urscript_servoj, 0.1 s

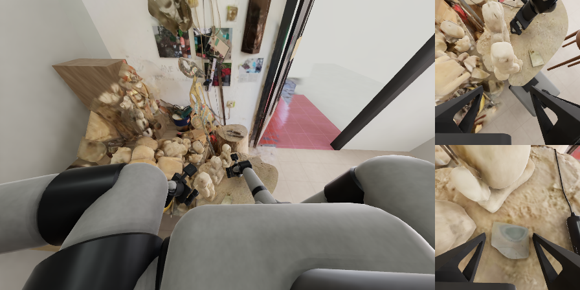R joints 6 -8 -10 -77 -12 49 -2, 521 -65 12, 43 10 -90, 23 -97 0, 89. L joints 7 100 -36 -149 50 20 12, 317 183 210, 42 -35 -84, -66 -75 -1, 89. Torso joints 676. Base. Camera 63 60 754, 70 -1 -72, -1 -100 0
servoj([0.1074, -0.1376, -0.1789, -1.3389, -0.2174, 0.8487, -0.0395]) # right
rq_move(2) # right
servoj([0.1172, 1.7488, -0.6218, -2.6083, 0.8693, 0.3510, 0.2099]) # left
rq_move(4) # left
set_torso([0.676])
set_base([0.000, 0.000, 0.0000])

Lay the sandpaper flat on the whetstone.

servoj([0.1127, -0.1488, -0.1673, -1.3375, -0.2368, 0.8446, -0.0482]) # right
rq_move(1) # left
set_base([0.000, 0.000, -0.0001])
